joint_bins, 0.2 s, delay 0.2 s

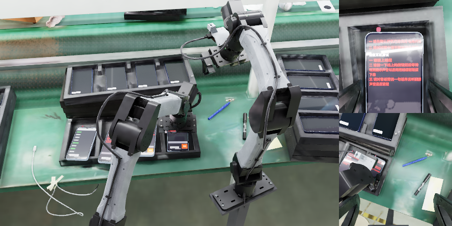R joints -13 77 98 -84 -7 -11, 274 -274 317, 46 2 -89, 0 -100 -2, 98. L joints -54 125 92 -35 -12 -26, 320 -154 43, 38 -18 -91, -43 -90 0, 84. Camera -477 270 991, 65 -32 -69, -44 -90 0

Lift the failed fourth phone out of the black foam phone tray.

128 128 128 128 128 128 255 128 129 125 133 128 128 219
